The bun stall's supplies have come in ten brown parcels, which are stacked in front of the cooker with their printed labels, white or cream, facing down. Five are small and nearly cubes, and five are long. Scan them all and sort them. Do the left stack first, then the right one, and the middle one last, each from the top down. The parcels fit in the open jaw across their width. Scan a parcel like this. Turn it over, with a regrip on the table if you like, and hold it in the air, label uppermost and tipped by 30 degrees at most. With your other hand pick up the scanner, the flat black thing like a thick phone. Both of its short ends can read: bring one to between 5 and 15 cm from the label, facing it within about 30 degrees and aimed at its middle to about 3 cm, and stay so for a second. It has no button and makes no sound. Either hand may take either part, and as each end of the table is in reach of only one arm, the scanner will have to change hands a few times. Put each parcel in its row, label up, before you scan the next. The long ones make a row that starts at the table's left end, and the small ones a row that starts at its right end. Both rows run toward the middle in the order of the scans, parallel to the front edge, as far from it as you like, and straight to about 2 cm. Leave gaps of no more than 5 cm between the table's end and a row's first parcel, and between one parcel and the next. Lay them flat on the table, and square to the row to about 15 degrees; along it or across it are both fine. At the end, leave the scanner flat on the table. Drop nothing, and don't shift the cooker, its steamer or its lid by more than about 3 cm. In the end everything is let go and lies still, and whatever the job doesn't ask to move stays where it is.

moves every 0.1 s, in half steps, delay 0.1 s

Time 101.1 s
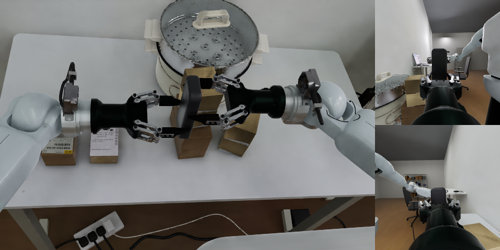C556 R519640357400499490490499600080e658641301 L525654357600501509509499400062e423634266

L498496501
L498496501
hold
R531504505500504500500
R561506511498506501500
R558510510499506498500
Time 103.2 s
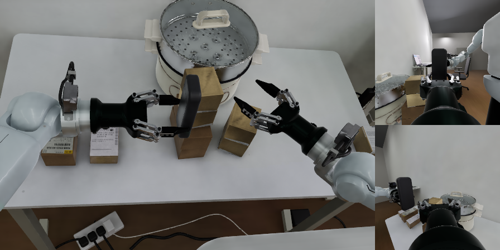C556 R556652379430507571571504570082e678630271 L525654357600500509509500400062e423634266

R519536511496536500500
R514540511494536501500
R514542511494536501500
R509542509496536502500
R509548509496538502500
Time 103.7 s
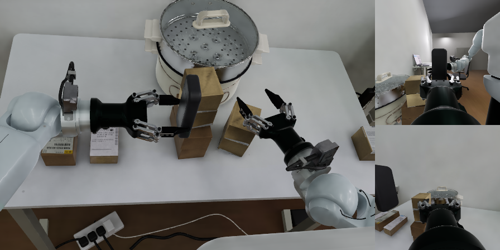C556 R563662384458511590591503542082e669644265 L525654357600500509509500400062e423634266

R506552508494538501500
R503552507494536501500
R502552508496536502500e397574476
R502556508496538500500e389568478
R501556506494536501500
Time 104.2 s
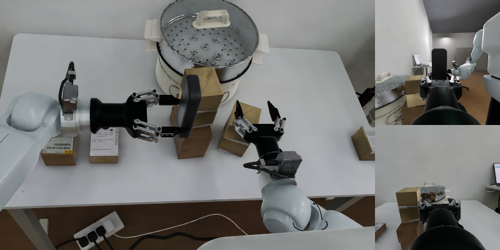C556 R569674388495513599600501505082e647663261 L525654357600500509509500400062e423634266

R495544504495528503500
R496532506496522502500
R495518504498512501500
R495514504498510501500
R502514504500512500500
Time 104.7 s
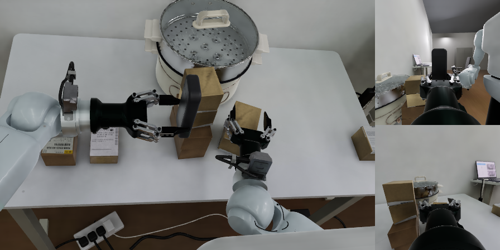C556 R570683389515517597599501485082e631671260 L525654357600500509509500400062e423634266

R500516504500512500500
R499516503499512498500
R499514503498510501500
R497514504498510501500
R502512504500510500500
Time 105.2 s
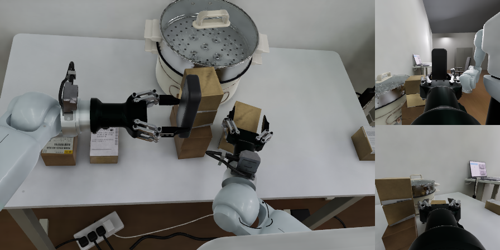C556 R571687389526517595596500474082e623674262 L525654357600500509509500400062e423634266

R497506504
Re500500509
Re506498508
hold
hold
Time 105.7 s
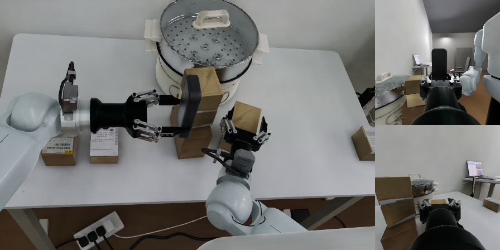C556 R571688390529517594596501470082e620674263 L525654357600500509509500400062e423634266

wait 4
R500506500
R500512500
R500516500
R500516500
R497516499
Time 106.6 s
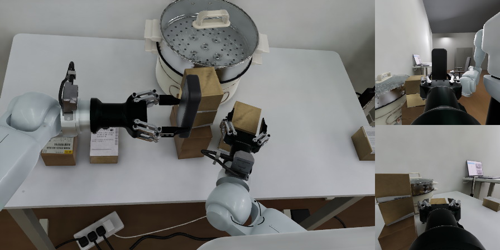C556 R572690390529517594595500470082e620674263 L525654357600500509509500400062e423634266

R497516499
R496516500
R496514500
R496514500498498501500
R496514500
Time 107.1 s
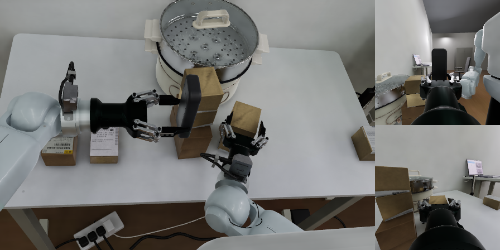C556 R572694390529517594595500470082e620674263 L525654357600500509509500400062e423634266

R497516499
R497518499
R497518499e506498508
R495516498e506498508
R498514501
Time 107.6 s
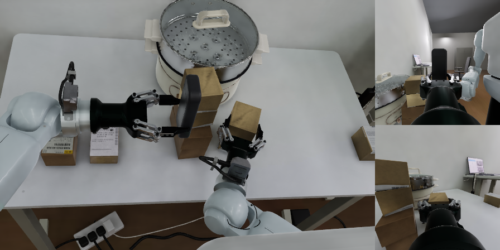C556 R571698390529518594596501471082e620674264 L525654357600500509509500400062e423634266

R500514500
R500516500500498500500
R496514502
R498516501
R497516499
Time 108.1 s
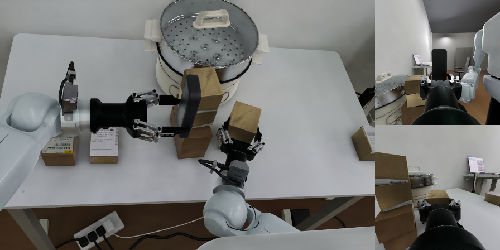C556 R572701390528517594596500471082e621674264 L525654357600500509509500400062e423634266

R496516500
R496510500
R496502500
R494498501
R496498500
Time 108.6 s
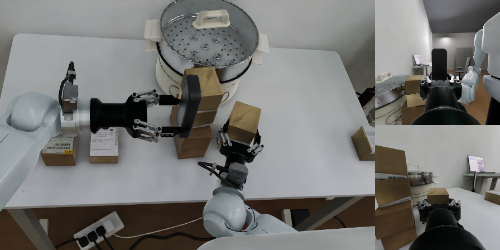C556 R572704390528518594596500471082e620674264 L525654357600500509509500400062e423634266

R496498500
R496498500
R496498500
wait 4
R500500500500500500460 L523484511500488500490
R500500500500500500460 L544468523499478503490
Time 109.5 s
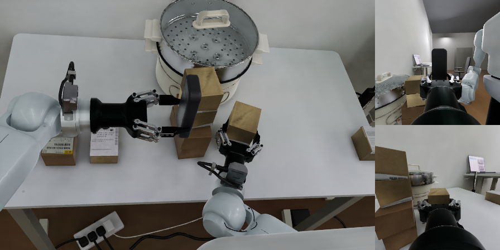C556 R571704390528518594596500472077e620674264 L525653358599501512512500401062e423634265

R500500500500500500460 L553460514497482504490
R502474499501498497460 L550466511499484503490
R504448498501496497460 L545474514499484503490
R515448490505484491460 L545480511499486503490
R527464482506472484490 L544478512499486503490
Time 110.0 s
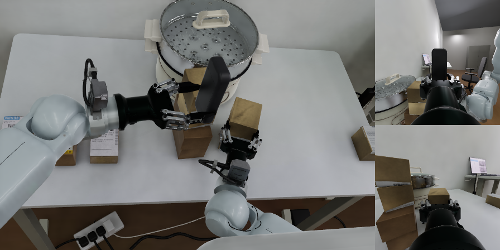C556 R570697390524517596597499475067e624673264 L536646364596504529529498404062e422633263

R538480477505466478490 L546480513499486503490
R541476478507466477490 L549482514499484503490
R541474480507468479490 L551484513498484501490
R539476479507468479490 L552484510500486500490
R539476479507468477490 L551490513499486503490
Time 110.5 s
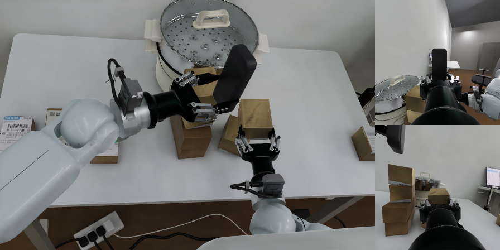C556 R576690385498510599599485504067e650661261 L547642369590507544544498410062e424636265

R539476479507468477490 L552494515499486503490
R539472479507466479490 L552490515501486502490
R539474479507466477490 L553492517498484501490
R531484490517478438490e550438502 L553492517498484501490
R520492499530490406490e520472504 L554492516501486502490
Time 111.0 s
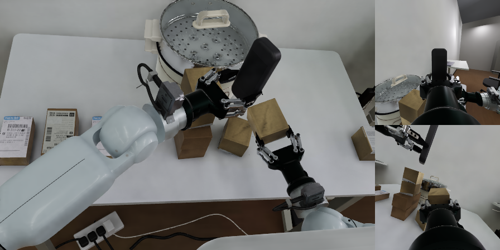C556 R581685380472507596591469529067e671642262 L557642374582511556556498417062e431644269

R507496501533494402490 L553494517501486502490
R503494501533492402490 L553494517499486503490
R500490504534490401490 L553494517499484503490
R500490504533490399490 L553492519501484502490
R500492504533492399490e508484521 L555496518498486501490
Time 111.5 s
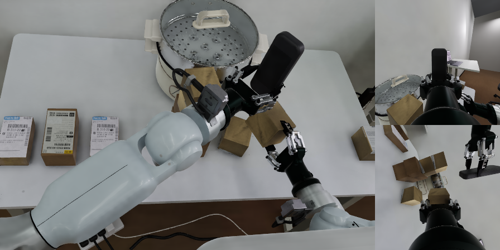C556 R583686379470508595516402513067e674637266 L570642380572514568569499428062e445654278

R501488506534490401490e494512470 L552498519498484501490
R502492504533492402490 L541498516501488502490e545510538
R509500500534496392490e485526447 L534498510501492502490e528498535
R510502497539496379490e491516471 L525498515501492502490
R512496501544494370490e495508485 L529498510498492501490
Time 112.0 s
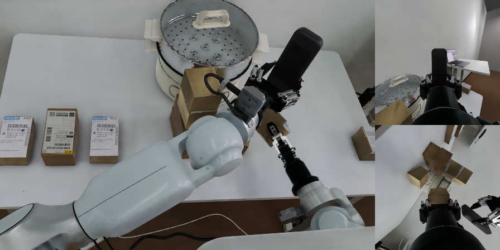C556 R582685379468508594440421487067e674638263 L580641385563516576577499436062e457658286

R513490505534498406490 L516500506
R517486507536498409490 L516496506501496502490e506488526
R504488505529494422490e495508485 L513498509501494502490e505484533
R502494504522496436490e493510481 L517496507
R504498500510500471490 L518498505503496501490
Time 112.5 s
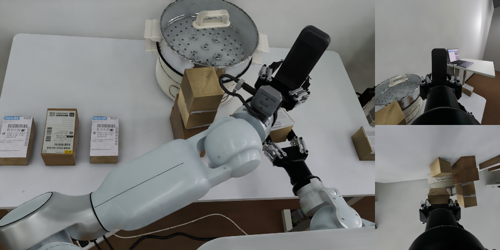C556 R583684380470507595405492470067e673639262 L584642386559517579580499440062e462658291

R499502498502500495490 L515498508501494502490
L518498505500496500490e512486530
L514498506500496500490e500478533
L507498505
L504498503
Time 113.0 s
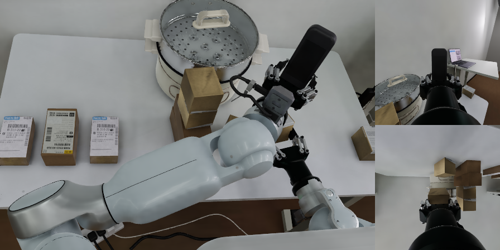C556 R583684380470507595405500470067e672640261 L587642388556518581582499443062e465656296

L502496499
L502496499
hold
hold
hold
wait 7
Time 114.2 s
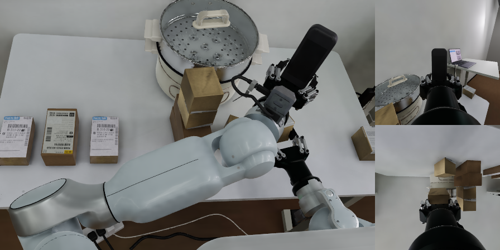C556 R583684380470507595405500470067e672640261 L587641388556517581582500443062e465656296

R505500506e499500498
R520506524502500499490e494508492
R542518546504502498490e486518485
R573530564504506498490e477530476
R604538572504508498490e469536468
R638548569501512497490e466538461
